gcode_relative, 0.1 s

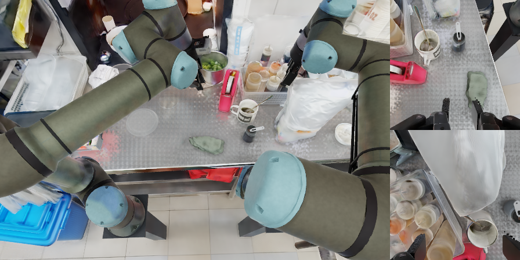R 430 -324 296, 18 4 -98, -88 46 -14, 88. L 382 0 324, -7 -33 -94, -98 21 0, 30. Camera -140 19 920, 49 1 -87, -3 -100 -2

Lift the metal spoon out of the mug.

T1 G91 G1 X4.1 Y8.4 Z-14.1 A-1.5 B1.6 C6.8 S87.6
T2 G91 G1 X0.0 Y0.0 Z0.0 A0.0 B0.0 C0.0 S29.5
